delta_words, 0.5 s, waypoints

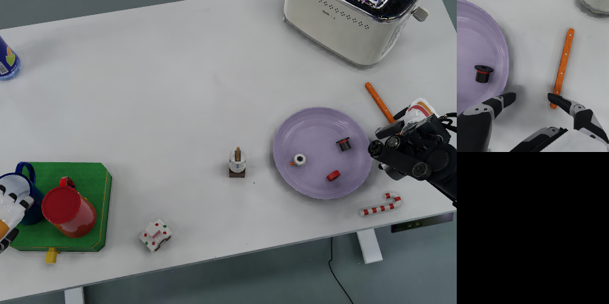R 321 891 418, -30 90 30, 77 5 64, 39, tips -7 100 205, -9 163 210, -16 119 145, -37 124 145, -55 128 144. L -337 765 187, -3 97 25, 51 -20 83, 33, tips -16 117 185, -11 178 186, 1 134 131, 21 141 129, 39 150 128. Camera 948, 0 93 37, 100 0 0

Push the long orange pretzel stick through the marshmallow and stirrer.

R right 24 down 11 away 7 cw 7 close 10t500503500i500497499m500500500 L right 0 open 4i500499500
